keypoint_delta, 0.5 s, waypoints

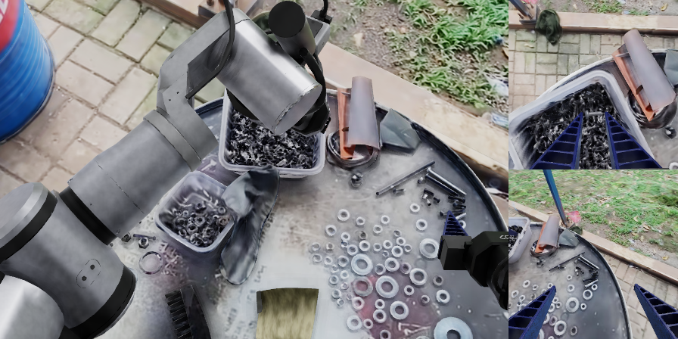R 288 652 271, 1 57 82, 100 1 -1, 103. L 59 722 459, 23 88 41, 87 0 -49, 31. Camera 764, 0 89 46, 100 0 0

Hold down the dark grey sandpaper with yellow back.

L500500499482501511517501491
